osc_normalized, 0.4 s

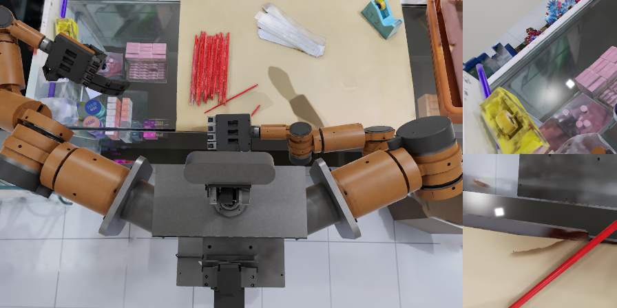R 170 31 -5, 7 -5 -100, -59 -81 0, 7, tips -96 -84 138, -82 -93 137, -52 -99 130, -37 -90 43, -19 -109 35. L 439 511 90, 57 1 -82, 2 -100 0, 151, tips -94 46 167, -183 207 115, -160 232 111, -37 90 43, -19 109 34. Camera -146 -6 1270, 22 1 -98, 1 -100 0

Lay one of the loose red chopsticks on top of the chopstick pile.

[-0.001, 0.000, 0.030, 0.000, 0.001, 0.000, 0.92, 0.000, 0.000, 0.000, 0.005, 0.006, 0.000, 0.000, 0.000, 0.000, 0.000, 0.000, 0.000, 0.000, 0.000, 0.000, 0.000, 0.000, 0.000, 0.000, 0.000, 0.000, -1.00, 0.000, 0.000, 0.000, 0.000, 0.000, 0.000, 0.000, 0.000, 0.000, 0.000, 0.000, 0.000, 0.000, 0.000, 0.000]
